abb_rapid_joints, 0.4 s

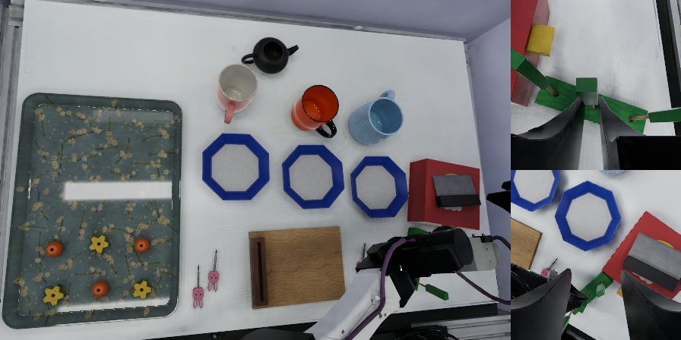R joints -19 92 100 -74 -34 -33, 336 -341 252, 50 42 -76, 42 -88 -21, 48. L joints -65 143 118 -1 29 1, 209 -328 85, -10 -92 -39, -98 3 18, 13. Camera 300 200 708, 15 -21 -97, -2 -98 21
T_ROB_R: MoveAbsJ [-19.2,91.8,99.9,-73.8,-33.7,-32.9], vmax, fine, tool0;
T_ROB_R: g_MoveTo 47.7;
T_ROB_L: MoveAbsJ [-64.8,143.4,118.1,-0.9,28.6,1.5], vmax, fine, tool0;
T_ROB_L: g_MoveTo 13.1;

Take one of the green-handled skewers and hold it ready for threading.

T_ROB_R: MoveAbsJ [-5.7,106.5,109.5,-90.7,-42.0,-5.2], vmax, fine, tool0;
T_ROB_L: MoveAbsJ [-64.6,143.1,122.4,-5.8,28.6,2.1], vmax, fine, tool0;
T_ROB_L: g_MoveTo 0.0;
